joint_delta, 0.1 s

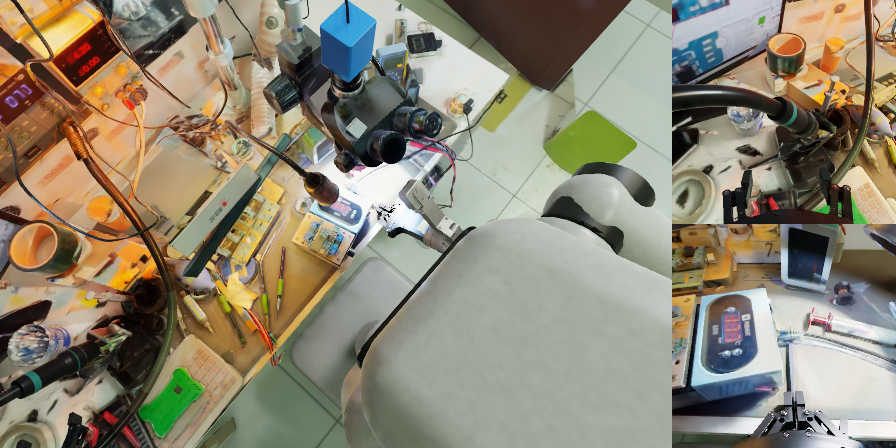R joints -67 14 -9 -133 6 8 -13, 227 -206 13, 84 4 -55, 4 -100 0, 4. L joints 25 42 -57 -118 -14 59 -70, 359 439 209, 74 -30 -60, -36 -93 2, 70. Camera 141 53 824, 17 -20 -96, -76 -65 0

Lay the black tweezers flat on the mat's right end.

R473503501498496476499496
